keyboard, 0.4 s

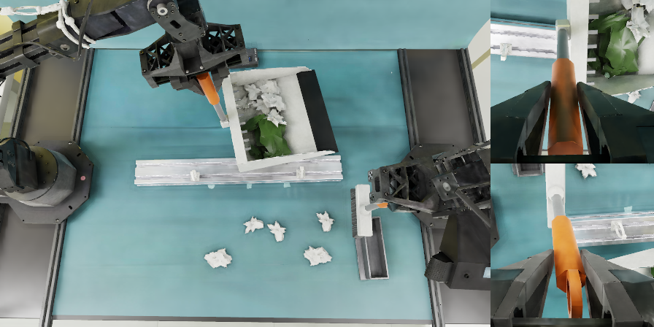R 234 497 87, -7 100 2, -100 -7 4, 19. L -69 486 276, 14 99 2, 97 -14 19, 19. Camera 786, -1 96 27, 100 1 0

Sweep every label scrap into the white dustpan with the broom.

R> d10 f7 s11 e1 x19 L> a28 r1 s48 e3 x19
